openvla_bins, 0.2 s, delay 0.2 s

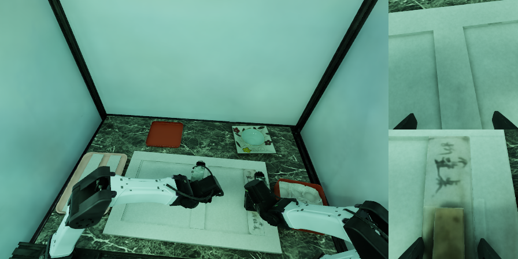R 251 280 823, 7 8 99, 99 9 -7, 56. L 17 236 813, 14 8 99, 98 16 -16, 79. Camera 817, 1 -70 -72

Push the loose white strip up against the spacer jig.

128 128 128 128 128 128 150 124 127 129 133 151 143 215
